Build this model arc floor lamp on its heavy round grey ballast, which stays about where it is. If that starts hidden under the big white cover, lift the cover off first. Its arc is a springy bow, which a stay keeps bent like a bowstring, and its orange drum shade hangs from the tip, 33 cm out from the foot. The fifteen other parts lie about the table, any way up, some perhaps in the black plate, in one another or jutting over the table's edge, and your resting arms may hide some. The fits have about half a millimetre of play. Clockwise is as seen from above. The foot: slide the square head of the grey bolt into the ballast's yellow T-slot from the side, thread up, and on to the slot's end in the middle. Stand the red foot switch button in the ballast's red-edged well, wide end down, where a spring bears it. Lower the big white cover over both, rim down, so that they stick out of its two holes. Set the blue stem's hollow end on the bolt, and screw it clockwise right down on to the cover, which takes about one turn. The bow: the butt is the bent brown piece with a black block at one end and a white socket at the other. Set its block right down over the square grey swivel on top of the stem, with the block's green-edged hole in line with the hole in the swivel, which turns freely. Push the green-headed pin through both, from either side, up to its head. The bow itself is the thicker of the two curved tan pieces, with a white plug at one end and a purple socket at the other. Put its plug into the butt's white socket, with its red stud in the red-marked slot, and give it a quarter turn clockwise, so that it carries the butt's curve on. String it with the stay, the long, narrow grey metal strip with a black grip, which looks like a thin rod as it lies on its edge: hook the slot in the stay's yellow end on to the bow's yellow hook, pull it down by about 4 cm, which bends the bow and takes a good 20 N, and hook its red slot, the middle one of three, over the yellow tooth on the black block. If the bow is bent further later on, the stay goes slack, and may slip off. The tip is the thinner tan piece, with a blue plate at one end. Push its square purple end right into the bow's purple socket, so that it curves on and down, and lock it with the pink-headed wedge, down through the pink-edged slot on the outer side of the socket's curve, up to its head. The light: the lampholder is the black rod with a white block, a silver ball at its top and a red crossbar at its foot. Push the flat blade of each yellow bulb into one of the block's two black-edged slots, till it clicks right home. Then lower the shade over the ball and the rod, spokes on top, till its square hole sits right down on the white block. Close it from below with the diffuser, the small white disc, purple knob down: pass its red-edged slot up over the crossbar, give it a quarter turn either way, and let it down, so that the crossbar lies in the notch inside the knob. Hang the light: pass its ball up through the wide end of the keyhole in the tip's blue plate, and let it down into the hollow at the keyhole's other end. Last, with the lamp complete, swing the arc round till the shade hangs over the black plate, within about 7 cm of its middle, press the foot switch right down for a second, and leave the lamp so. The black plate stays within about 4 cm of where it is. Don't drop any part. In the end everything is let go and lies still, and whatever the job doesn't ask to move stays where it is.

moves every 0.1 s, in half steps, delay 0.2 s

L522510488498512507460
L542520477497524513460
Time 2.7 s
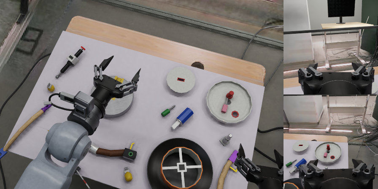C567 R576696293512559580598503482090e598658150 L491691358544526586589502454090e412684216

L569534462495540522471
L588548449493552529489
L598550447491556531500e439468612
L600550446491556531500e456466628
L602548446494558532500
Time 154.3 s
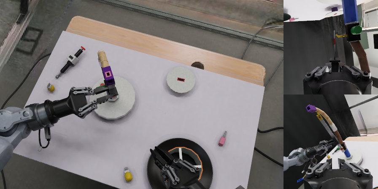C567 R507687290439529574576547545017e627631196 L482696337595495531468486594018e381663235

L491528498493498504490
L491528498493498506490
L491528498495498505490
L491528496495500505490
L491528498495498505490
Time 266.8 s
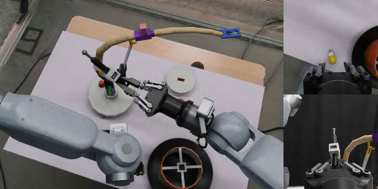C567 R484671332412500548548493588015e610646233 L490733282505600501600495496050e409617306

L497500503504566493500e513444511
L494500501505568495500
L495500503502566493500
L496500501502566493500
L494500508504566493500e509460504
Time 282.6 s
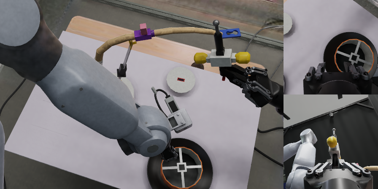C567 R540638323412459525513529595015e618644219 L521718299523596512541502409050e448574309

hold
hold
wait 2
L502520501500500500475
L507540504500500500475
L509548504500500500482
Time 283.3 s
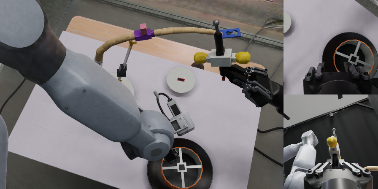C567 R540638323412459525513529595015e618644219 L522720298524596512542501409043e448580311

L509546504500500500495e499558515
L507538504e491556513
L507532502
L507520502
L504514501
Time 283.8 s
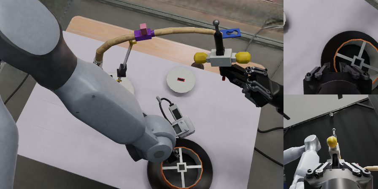C567 R540638323412459525513529595015e618644219 L524730299523597512542501409025e449590313

L504508501500500500475e486524503
L502504500500500500475e481524505
L502500500500500500485
hold
hold
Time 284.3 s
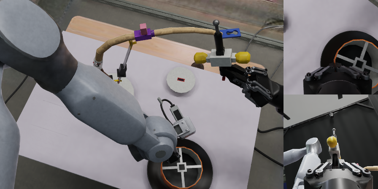C567 R540638323412459525513529595015e618643218 L525732300523597512542501409003e448593314

hold
R517512485505508497490 L500478500
R532524470511516493490 L500454500
R543540458512522489490 L504434501499502496498
R544540452514524488490 L505430503e461458493
R546538452514524488490 L508416506497508488498e441448488
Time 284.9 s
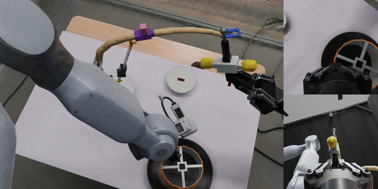C567 R546642318413461531524522595015e621642211 L525725300523597512541501409003e444588313

R544540452511524487490 L513402509498516482498
R544538452513524486490 L509392520497520478498
R545538450514524488490e506486424 L511388518496522476498
R529528466509516494490e500498449 L509380529496522474498e415434455
R514516482503508497490 L509372529496526474498e423432449
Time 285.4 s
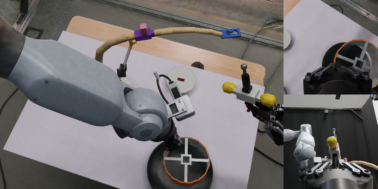C567 R558650307417466545546505589015e625637194 L527701302539592504527493404003e427575307

R505504495 L499368546499524478498
R503504497 L494366551497524480498
L489366556496522484498e464448453
Re494512491 L488366561495520489498e488440458
Re494514491 L483370564497518495498
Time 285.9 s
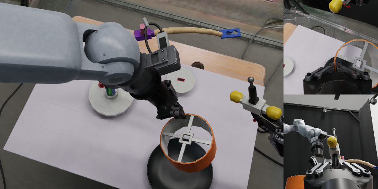C567 R560652304419466547549503587015e625637188 L527667308554583485499483401003e411562296

L481370564495516497498
L490368560494512501498e539444476
L500364558494508501498e561438479
R500504500 L529372552498508499498
L554384553501508496498
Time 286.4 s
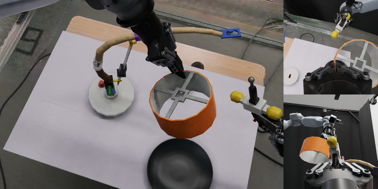C567 R560652304419466547549503587015e624639187 L524634320552580470484475405003e417551290

Re494514493 L589414544510512491498
Re492514494 L610438545517512485498e592492514
L601474525515512486498e576500514
L584498514514510488498
L561524495508508492498
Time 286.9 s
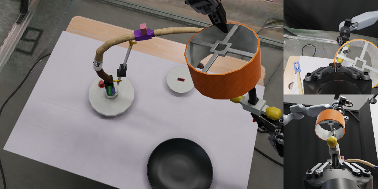C567 R560652304419466547549503587015e623640187 L545615330555578472473485405003e435545291

L546538478505506495498
L529550466
L519554458
Re495512495 L512544464
Re492514494 L507532471
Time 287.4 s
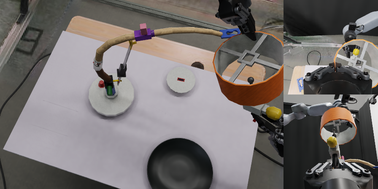C567 R560652304419466547549503587015e623641187 L556624326558577474469491405003e441547294

L504516484
L500504492
hold
hold
L501502498
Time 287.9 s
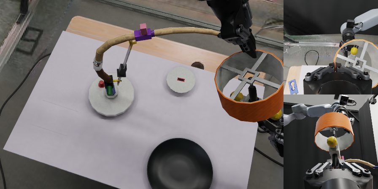C567 R560652304419466547549503587015e622642186 L557628323557577473468491406003e441548294

L503504497
L505508497
L505510497
L506516492
L510520489
L512526489
L512528489
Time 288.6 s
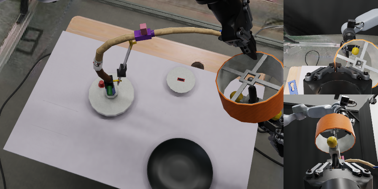C567 R560652304419466547549503587015e622642186 L559631322558577473469491405003e442549295

L512530489
L512530489e504520516
L511532487e504524517
L511534487
L512534489
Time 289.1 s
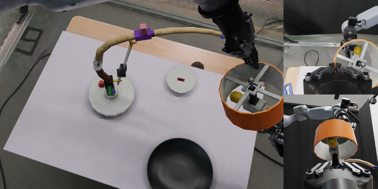C567 R560653304419466547549503587015e622642186 L562639320558577473468491406003e444553298

L514534488
L508522492
L503508495
hold
hold
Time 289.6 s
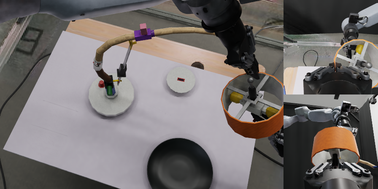C567 R560653304419466547549503587015e622642186 L564645319558577473468491406003e445555300

L503506497
L505512497499502502498
L505514495
L503514497
L501514496e492516510
L501514496e490518511
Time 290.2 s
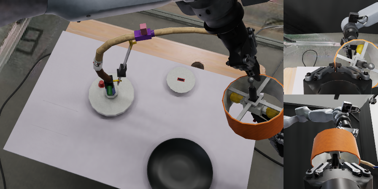C567 R560653304419466547549503587015e622642186 L565646318557577472468490406003e446556300

L499506496
L500504498
L498502499
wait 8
L500502498500500500519
L500502498500500500519
L500500500500500500514
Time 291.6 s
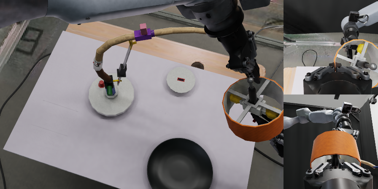C567 R560653304419466547549503587015e622642186 L565648317557578472468490406005e446558302

L501498504
L494488508
L486478512
L476460520
L469450524
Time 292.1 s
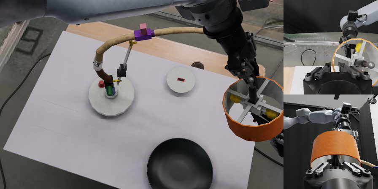C567 R560652304419466547549503587015e622643185 L564647317556578471467489406020e444558301

R500500498503512505490e491514480 L475456525
R500500498509524510490e485522463 L484468518
R492502492513532517490 L492484508
R492500492515538521490 L498492507
R487504489515540521490 L499496502501498496522
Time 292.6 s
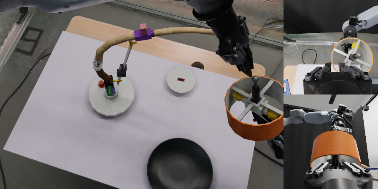C567 R561652305430458558563501577015e617648179 L558639320556578472467489406020e439555299

R489502488515540521490e383626420 L498496500499498494522
R498496490513534519490 L490488478491492471515
R509496494510528516490 L484482459485484448500
R505494497506514507490e430550474 L468488444477482442500
L473486433477486442500
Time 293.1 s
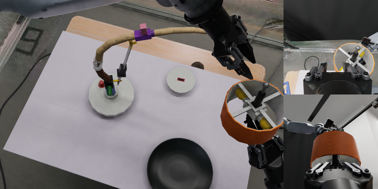C567 R559653304459441569584505553015e599666167 L556635317577558474473492404041e424562299

R504496499 L477488442482488451500
Re461524493 L480492451484490461500
R496500499e448532490 L488492468489492472500
L491498480491494482500
R502498500 L496498491496498491500
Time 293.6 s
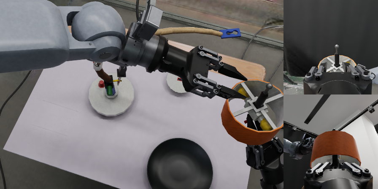C567 R559653303460440570585505553015e590673164 L551632306594524476479488403041e402576298

Re487508499
Re487508499 L501498504
L501496506
L501496506
L501496506
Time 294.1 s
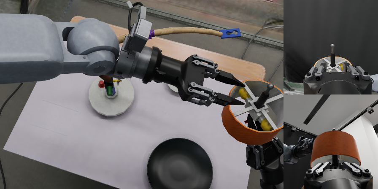C567 R559653303461440570585505552015e586675163 L551632305595520477479487403041e400579298

L501498504
L501498504
L501498504
L501498504
L501498504
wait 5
L518502498500500498495
L535506493498500499495
L541510490
L537508491
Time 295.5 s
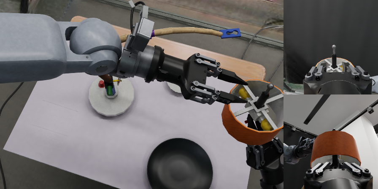C567 R559653303461440570585505552015e586675163 L554633305595519477479486403038e403579300

L531506492
L525506494
L518504498
L512502499
L506500501500498500463
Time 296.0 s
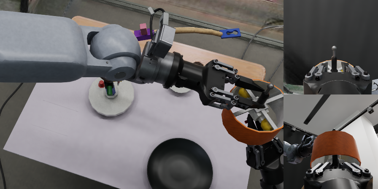C567 R559653303461440570585505552015e586675163 L561634303595519476479486403037e409580303

L502500500500500500463
L501500498500500500475
L500500500500500500486
L500500498500500500486
L500500498500500500486
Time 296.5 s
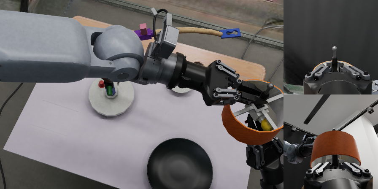C567 R559653303461440570585505552015e585676163 L562634303595519477479486403015e410580304

R500500500500500500514
R500498502500500500514
R500500500500500500511e459522500
Re446528499
R512510491
R516516482
R519528475e461510483
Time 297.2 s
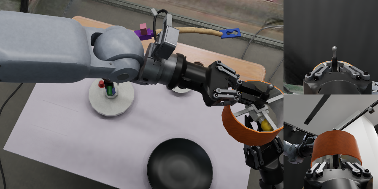C567 R559652303460440569585505553026e578679162 L562634303595519477479486403015e410580304

R521532470e449516484
R534542461
R537550450
R530564462491500504500e470500479
R523570478483498508500e463506484
